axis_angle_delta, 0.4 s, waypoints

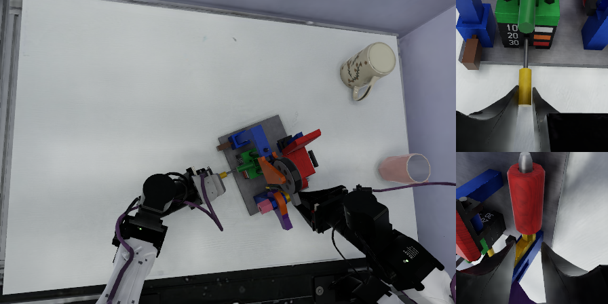R 253 -130 79, 46 18 -87, -82 -30 -49, 27. L 309 74 51, 36 -89 -27, -92 -38 5, 14. Camera 297 199 700, 12 -23 -97, -2 -97 23

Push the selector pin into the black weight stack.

right position: 0.0 0.0 0.0; rotation: 0.87 -0.31 0.39 0.1; gripper: 2.8
left position: 0.2 -0.7 0.0; rotation: 0.82 -0.04 -0.58 0.6; gripper: 0.0
